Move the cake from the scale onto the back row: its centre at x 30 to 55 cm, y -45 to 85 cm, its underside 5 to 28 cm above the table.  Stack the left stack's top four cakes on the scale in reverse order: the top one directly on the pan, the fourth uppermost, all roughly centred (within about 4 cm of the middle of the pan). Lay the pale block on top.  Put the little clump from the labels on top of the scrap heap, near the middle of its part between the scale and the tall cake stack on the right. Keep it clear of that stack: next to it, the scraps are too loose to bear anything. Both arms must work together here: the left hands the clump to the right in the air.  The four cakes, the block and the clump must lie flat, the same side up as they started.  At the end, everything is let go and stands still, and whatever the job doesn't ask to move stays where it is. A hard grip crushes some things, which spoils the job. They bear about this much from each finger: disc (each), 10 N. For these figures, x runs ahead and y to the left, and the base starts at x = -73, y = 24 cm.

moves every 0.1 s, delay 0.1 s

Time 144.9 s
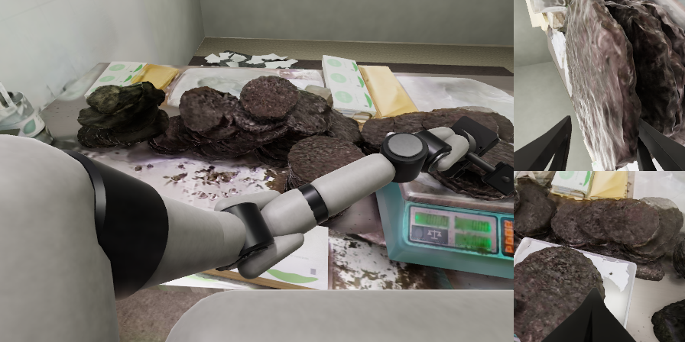C546 R649550352493567574600500509000e612499241 L610588346578551536454586479049e490579293

L478499486505503503500
L478488482511506505500
L483487485510506504500
L480491494512506506500
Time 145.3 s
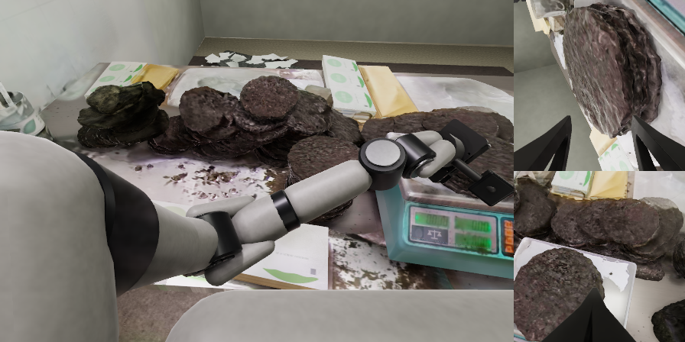C546 R650550352493567574600500509000e612499241 L601585341579550536451586488049e480581292

L473492496515508508500
L469492502517509510510
L471497508517508511510e469472514
L468501518517507511512e469469514
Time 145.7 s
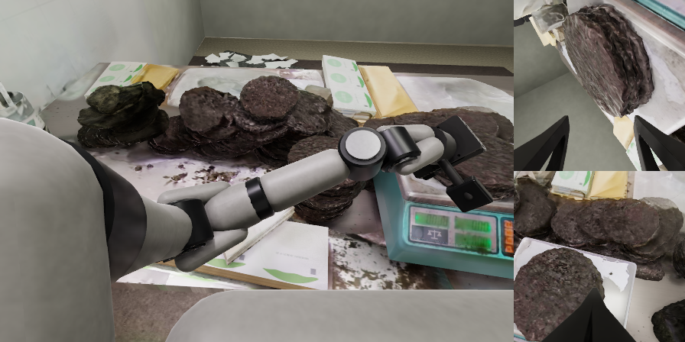C546 R650550352493567574600500509000e612499241 L593581339578551537442581511055e469576295

L468500517517509511508
L467499517516509511511
L467498519517508510508
L467499517517509510511
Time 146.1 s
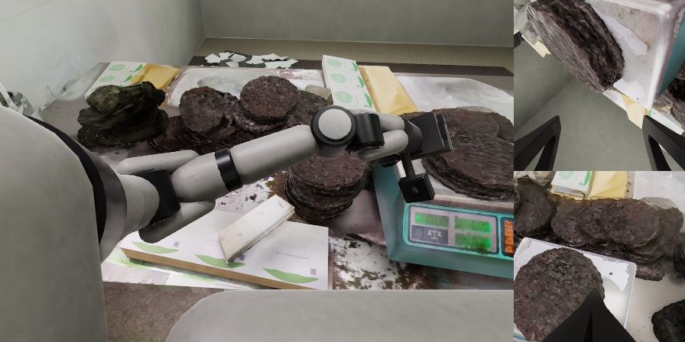C546 R650550352493567574600500509000e612499241 L581582345575554539434566535069e459566300

L467501516516509511508
L467500514516508511511
L468500512517508510508
L467502508515509510510
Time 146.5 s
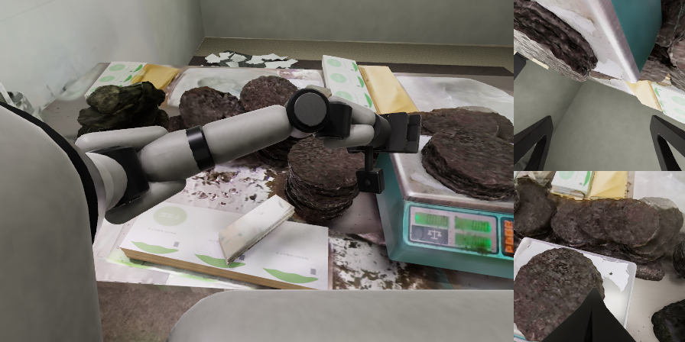C546 R650550352493567574600500509000e612499241 L569582351572555543431546557082e450556300

L465505506513509511507e478472495
L463507500506507513500e479469495
L461509497499505514500
L467505498497503510500
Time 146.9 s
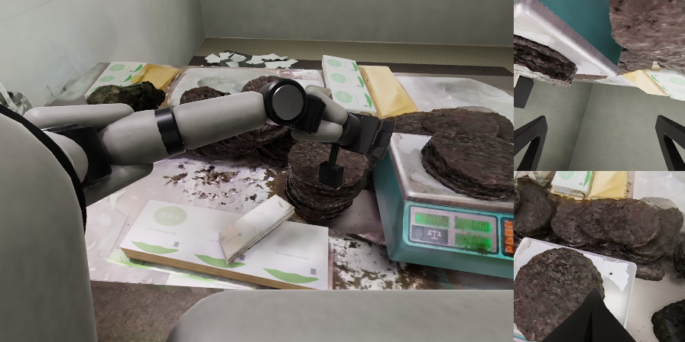C546 R650550352493567574600500509000e612499241 L555584353567560543432526569089e443547299

L468506494497503510500
L466508490496504511500
L468507490496504510500
L467509489496503510500
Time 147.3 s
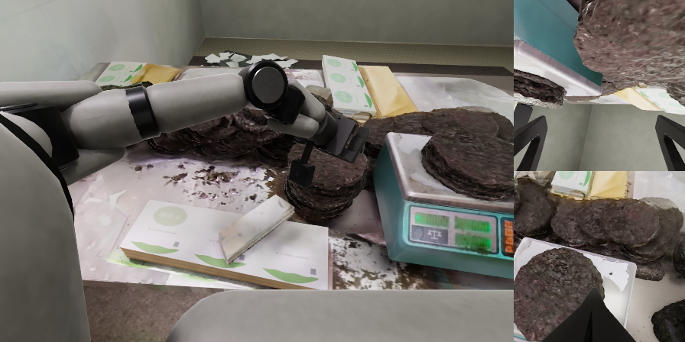C546 R650550352493567574600500509000e612499241 L542587351559571537432519571089e438539296

L466511485495503511500
L467511485495503511500
L466510487495503510500
L466510485495504511500
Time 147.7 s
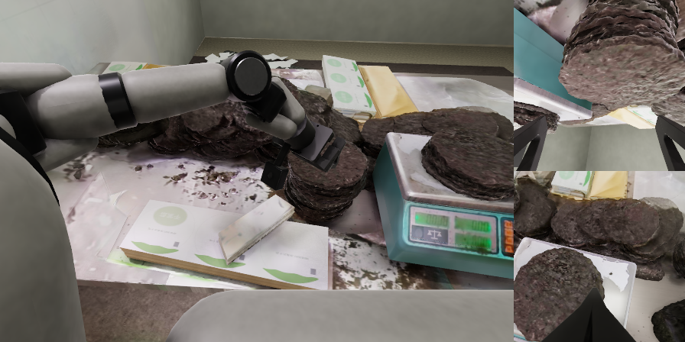C546 R650550352493567574600500509000e612499241 L530591347549581531433512573089e434533293

L466510486496503511500
L467509486496503510500
L466510486495504510500
L468510487496503510500e496485492
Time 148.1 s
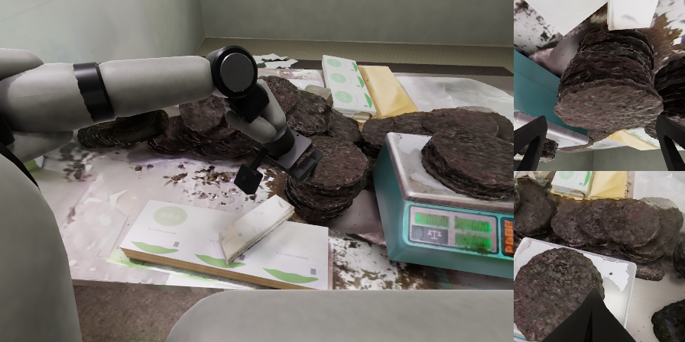C546 R650550352493567574600500509000e612499241 L517595342538589524435507576089e431529290

L479506492498502507500e498488495
L483504495498501506500
L482504495498501505500
L482504495498501505500
